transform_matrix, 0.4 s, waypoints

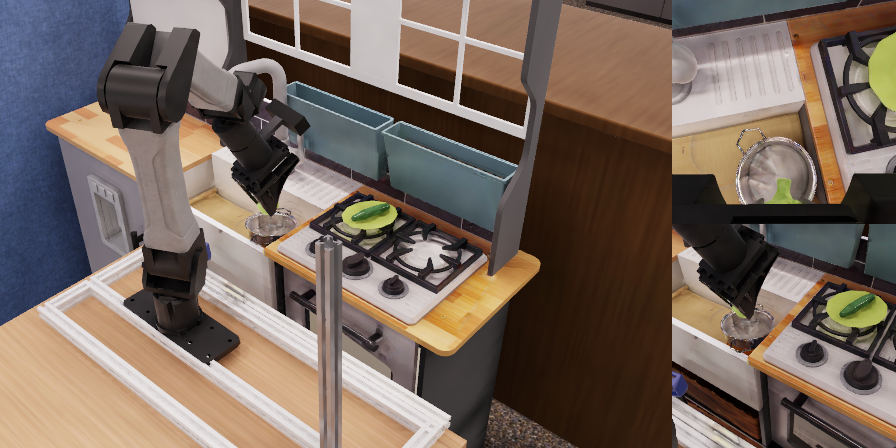R 278 104 27, 48 -11 -87, -20 -98 1, 33. Camera -456 -717 762, 61 54 -58, 66 -75 0
matrix: 0.855 -0.200 0.479 0.278 -0.169 -0.980 -0.106 0.104 0.491 0.010 -0.871 0.027; gripper: 0.033

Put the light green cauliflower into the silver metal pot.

matrix: 0.852 -0.207 0.481 0.286 -0.179 -0.978 -0.104 0.107 0.492 0.002 -0.870 0.024; gripper: 0.000
